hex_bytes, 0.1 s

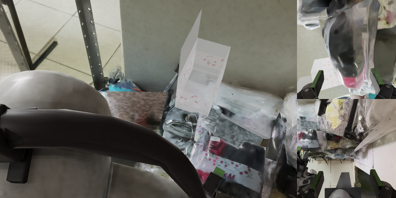R 372 450 159, 19 88 44, 92 0 -38, 90. L 159 784 350, 50 30 81, -15 95 -26, 90. Camera 1099, 0 79 61, 100 0 0

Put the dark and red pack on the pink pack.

80080080080080080000B80E8068087FF806808000
